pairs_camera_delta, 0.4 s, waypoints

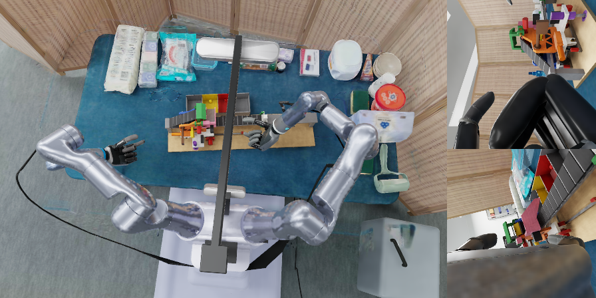R 84 -82 1204, -78 -49 40, 7 56 82, 74, tips -16 84 135, -22 149 134, -28 81 85, -45 82 78, -63 85 73. L -326 -35 1224, 77 -63 9, 6 21 98, 75, tips -1 77 137, 12 146 149, 16 84 79, 34 89 74, 51 87 66. Camera 1304, 0 -29 -96

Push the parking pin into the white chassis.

done
